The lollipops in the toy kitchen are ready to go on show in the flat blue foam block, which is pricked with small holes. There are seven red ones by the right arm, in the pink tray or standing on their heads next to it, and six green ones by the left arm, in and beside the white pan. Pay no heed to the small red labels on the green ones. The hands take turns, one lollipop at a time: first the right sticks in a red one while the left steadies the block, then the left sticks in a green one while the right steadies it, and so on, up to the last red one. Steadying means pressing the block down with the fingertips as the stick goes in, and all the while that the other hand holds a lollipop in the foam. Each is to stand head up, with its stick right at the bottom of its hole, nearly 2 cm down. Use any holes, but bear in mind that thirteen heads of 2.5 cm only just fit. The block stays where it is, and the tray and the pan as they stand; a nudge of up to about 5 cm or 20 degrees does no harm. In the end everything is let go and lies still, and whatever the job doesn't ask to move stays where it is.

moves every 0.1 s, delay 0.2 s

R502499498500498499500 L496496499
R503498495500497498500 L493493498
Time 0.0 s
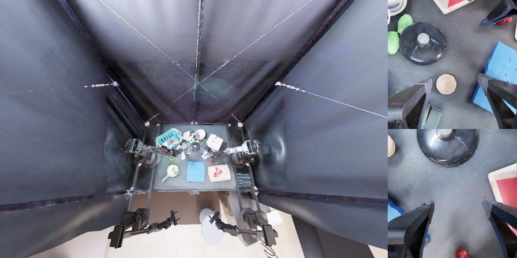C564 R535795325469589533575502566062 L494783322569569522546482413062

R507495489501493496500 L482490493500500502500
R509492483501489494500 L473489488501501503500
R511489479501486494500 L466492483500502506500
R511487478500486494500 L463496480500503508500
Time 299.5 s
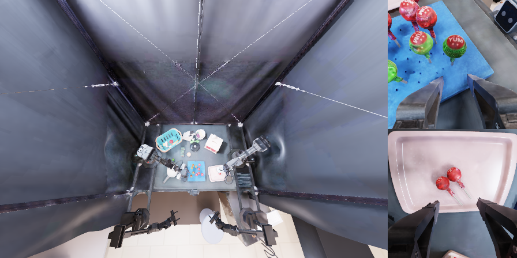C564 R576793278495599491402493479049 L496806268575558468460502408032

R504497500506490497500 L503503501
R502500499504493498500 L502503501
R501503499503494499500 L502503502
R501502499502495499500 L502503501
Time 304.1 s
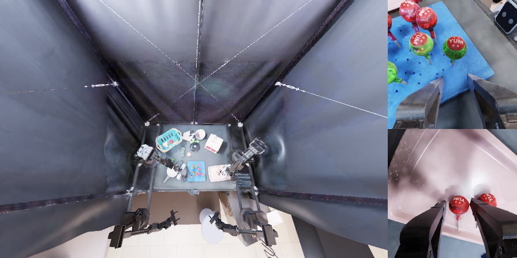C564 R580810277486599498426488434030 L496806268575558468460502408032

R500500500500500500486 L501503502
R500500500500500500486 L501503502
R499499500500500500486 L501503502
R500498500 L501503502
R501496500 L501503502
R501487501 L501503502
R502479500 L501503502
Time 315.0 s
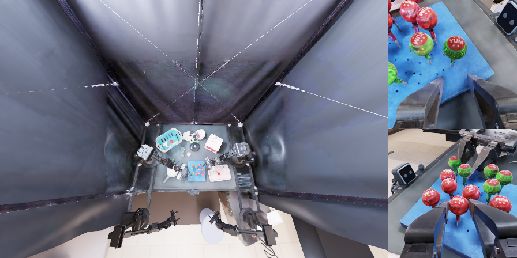C564 R526795279414523455455504589023 L497806268575558469460501408032

R500509500 L499503501
R500500500500500500490 L499503501
R500500500 L499503501
L499503501
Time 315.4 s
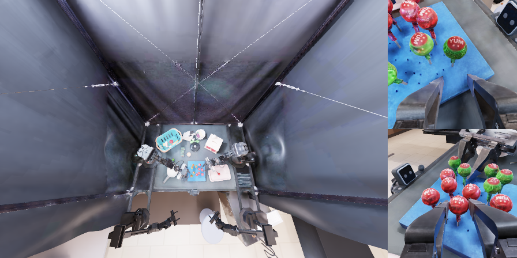C564 R526795279413521455454504589023 L497806268575558469460501408032

L499503501
R500501501500500500514 L499503501
R500501501500500500508 L499503501
R500501500500500500505 L499503501
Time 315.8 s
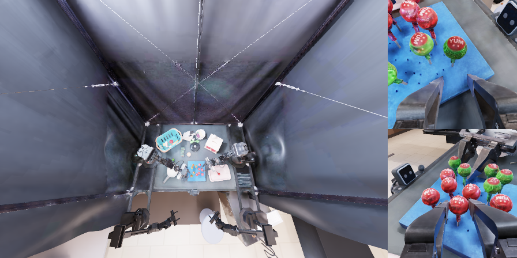C564 R526795279413521455454504589025 L497806268575558469460501408032

L499503501
L499503501
L499503501
R505498502 L499503501
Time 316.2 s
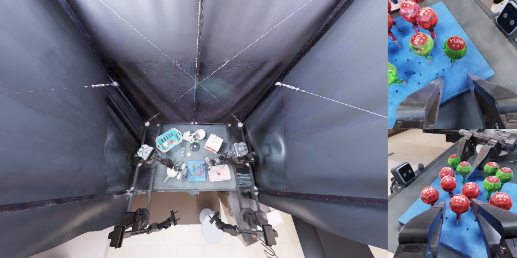C564 R526796280413521455455504589031 L497806268575558469461501408032

R510497504 L499503501
R520495511500501500500 L498497501
R528490516 L497491502
R522491517506507501500 L490483508502500503500
R514496515510513501500 L484475513505501504500
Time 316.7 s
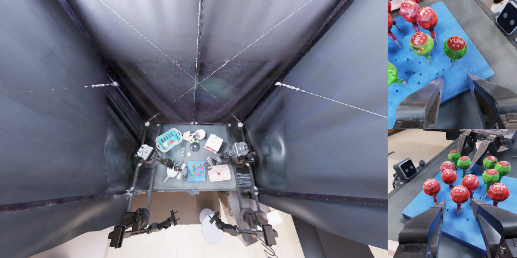C564 R532795283413522455455505589031 L496806269574559469461501408032

R506500508511515500500 L478474520509503506519
R503502504510514499500 L473478525512504508519
R500501504508511498500 L476484523511504508511
R499501505506513498500 L475486523511504509500
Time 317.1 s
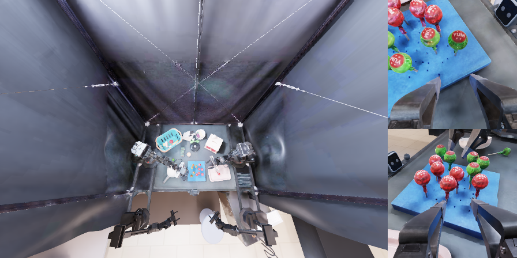C564 R535795287407527473470491595031 L489799275568568473458506409049

R497502506506515497500 L472488525512505510500
R497501502504512498500 L476489522509504509500
R495500502502513497500 L476490523509504510500
R494499504502515496500 L474489524510504511500
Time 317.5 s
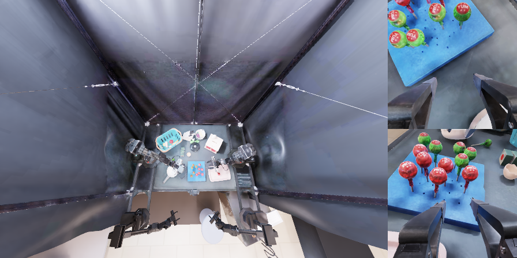C564 R535798290406533490484483597031 L480795283558579480452513413050

R495498500501512497500 L479490520508504509500
R495498499498513497500 L480487520508504510500
R494499501496515496500 L478486523508505513500
R495499499496512497500 L484487518506504510500
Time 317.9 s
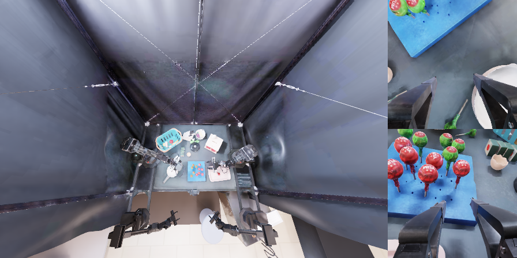C564 R534799293408538508500479598031 L471793291544589487446515417050

R495498499495513496500 L482488520506503511500
R495500500493515494500 L478487522507504514500
R496498497494511496500 L485489516505503510500
R495498496492511497500 L485491516504502512500
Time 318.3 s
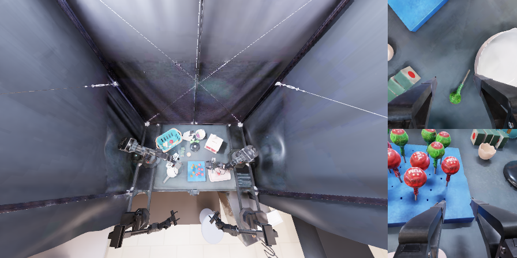C564 R534801295414545523517481597031 L462791299528596494440512421050

R495498496490513496500 L482492518505503515500
R495497496492510498500 L488494515503502511500
R495498495490510498500 L489497513502502511500
R495499496489512497500 L488498513502502513500
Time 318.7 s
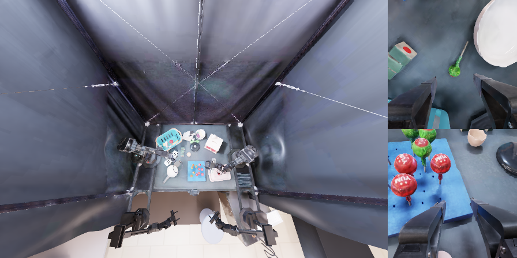C564 R533802296422552533532488594031 L455789305510599499436505423050

R495498495491509497500 L492499509502501510500
R496500495493506499500 L498505504501501504500
R495501496494504500500 L502510500
R495502497495504500500 L502513499
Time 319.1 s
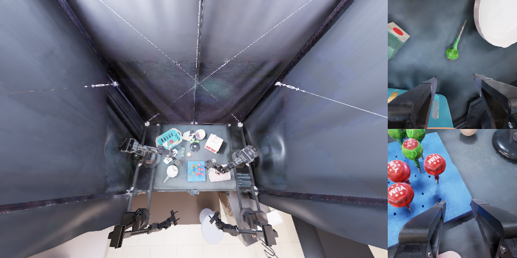C564 R533803296427558537541493591031 L452789308500600501436501423050

R495503498496503500500 L500514499
R495501497497502500500 L500510499
R495502497 L499509500
R496504497 L499509500
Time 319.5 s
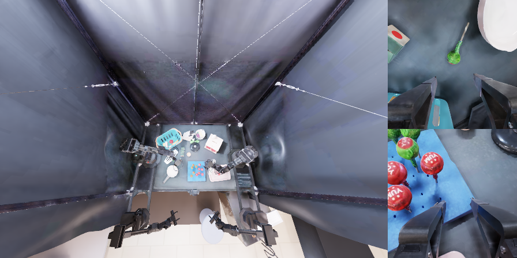C564 R533805296430560537544496590031 L453793308501600500436501423050

R496504496 L500508500
R496503497 L500505500
R496504497 L499503500
R496503497 L499502500
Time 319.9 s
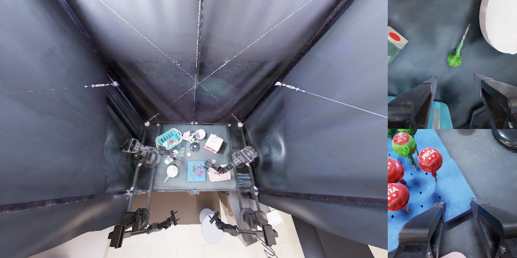C564 R533806296430560537545496589031 L453795308501600500436501423050

R497502497 L499502500
R498502497 L499502500
R498502497
R498502497
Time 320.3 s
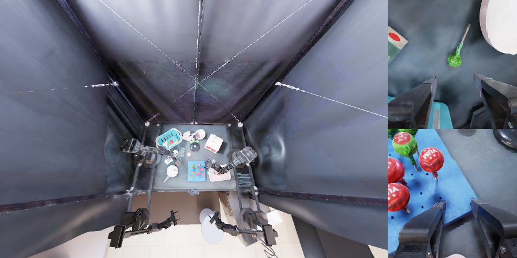C564 R532807296429560538544496590031 L453795308501600500436501423050

R498502497
R498502497
R498502497
R498502497
R498502497
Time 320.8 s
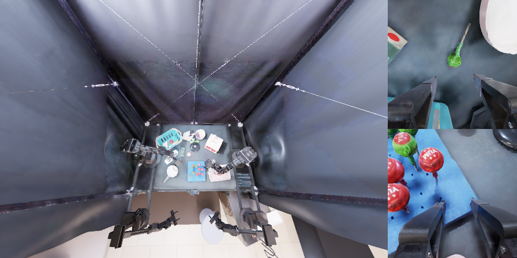C564 R532807296429560538544496590031 L453795308501600500435501424050

R498502497
R498502497
R498502497 L500505500500498500484
R498502497 L500509499500497500484
R498502497 L500517499500495500490
R498502497 L500522499500494500500
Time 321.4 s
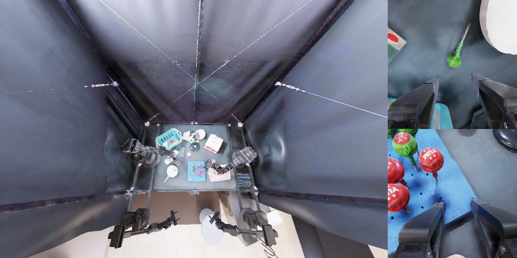C564 R532807296429560538544496590031 L453797308501600501436501423035

R498502497 L500517499500496500500
R498502497 L499515499500497500500
R498502497 L499514499
R498501497 L500514499
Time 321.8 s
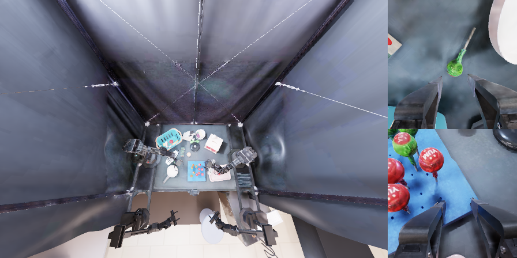C564 R532807296429560538544496590031 L453803308500600501440501420034

R498501497 L500512499500498500500
R498502497 L500510499
R498502497 L499506499
R498501497 L499506499
